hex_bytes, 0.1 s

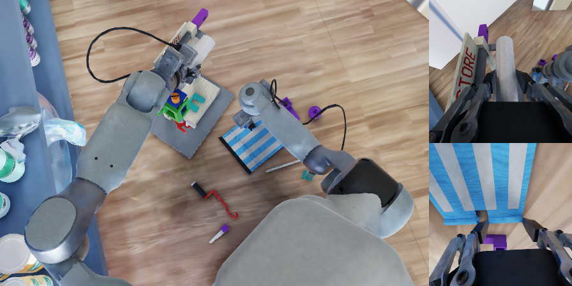R 182 1421 510, 22 96 18, -63 0 78, 70. L -62 1068 545, 30 72 63, 82 14 -55, 43. Camera 1433, 0 96 27, 100 0 0

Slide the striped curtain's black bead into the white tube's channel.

800800800800800800B5F800800800800800800FFF
